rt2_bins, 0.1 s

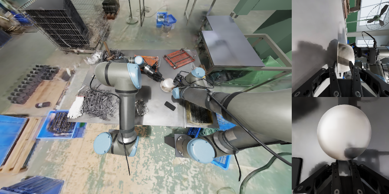R 495 -230 14, 14 25 -96, 87 -49 -1, 33. L 566 -102 57, -48 -82 -30, -15 -26 95, 48. Camera 66 6 753, 41 6 -91, 6 -100 -4

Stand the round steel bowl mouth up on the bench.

0 128 128 128 128 128 128 161 128 128 128 126 128 129 116
